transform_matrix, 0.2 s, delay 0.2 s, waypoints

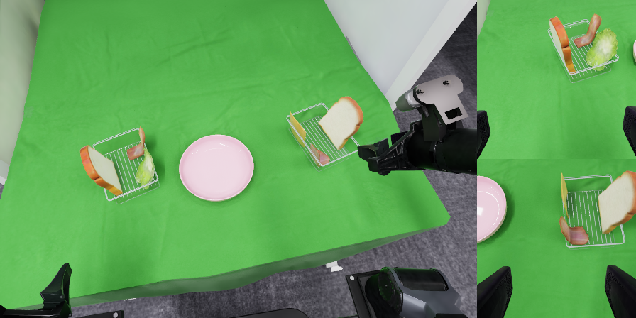R 224 -287 291, 61 17 -77, 22 -97 -4, 68. L 112 309 250, 85 2 -53, -1 -100 -6, 100. Camera 11 1 692, 49 -8 -87, -17 -99 0
right matrix: 0.757 0.223 0.614 0.224 0.145 -0.974 0.175 -0.287 0.637 -0.044 -0.770 0.291; gripper: 0.068
left matrix: 0.533 -0.008 0.846 0.112 -0.054 -0.998 0.025 0.309 0.845 -0.059 -0.532 0.250; gripper: 0.100

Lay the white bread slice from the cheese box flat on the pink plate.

right matrix: 0.762 0.235 0.603 0.281 0.150 -0.971 0.189 -0.304 0.630 -0.054 -0.775 0.279; gripper: 0.056
